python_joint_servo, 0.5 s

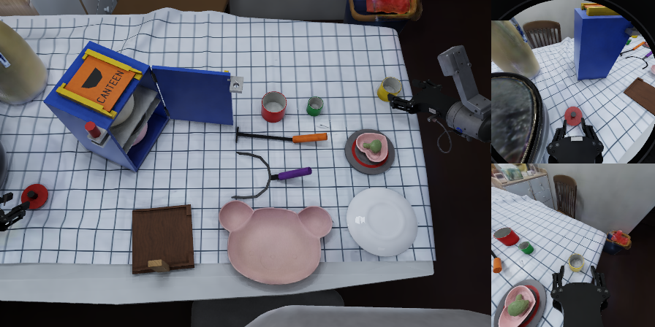R joints 30 44 -38 -59 38 13 27, 607 -302 60, 71 41 -57, 50 -87 0, 66. L joints 27 65 -9 -64 -40 -1 -52, 356 550 52, 62 -36 -70, -50 -86 0, 37. Camera 116 73 856, 37 -1 -93, -1 -100 0
right.servo_j([0.527, 0.766, -0.657, -1.038, 0.667, 0.235, 0.477])
right.gripper.move(0.066)
left.servo_j([0.478, 1.142, -0.165, -1.123, -0.696, -0.024, -0.910])
left.gripper.move(0.037)

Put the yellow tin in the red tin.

right.servo_j([0.622, 0.651, -0.698, -0.859, 0.616, 0.188, 0.498])
right.gripper.move(0.060)
left.gripper.move(0.036)
